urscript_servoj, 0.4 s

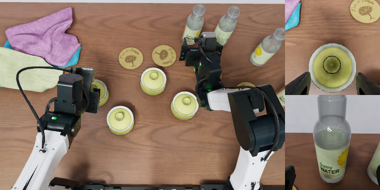R joints 14 118 49 55 12 3, 514 -165 113, 97 2 -22, 2 -100 0, 91. L joints -9 67 38 -19 1 0, 318 201 134, 66 -11 -74, -16 -99 1, 53. Camera 23 45 913, 34 -2 -94, 0 -100 2
servoj([0.2465, 2.0535, 0.8560, 0.9644, 0.2091, 0.0540]) # right
rq_move(0) # right
servoj([-0.1572, 1.1650, 0.6667, -0.3367, 0.0184, 0.0022]) # left
rq_move(107) # left

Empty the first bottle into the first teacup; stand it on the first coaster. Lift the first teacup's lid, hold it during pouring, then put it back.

servoj([0.2334, 2.1338, 0.9785, 0.9308, 0.1979, 0.0493]) # right
servoj([-0.1552, 1.2331, 0.6522, -0.2343, 0.0165, 0.0045]) # left
rq_move(109) # left
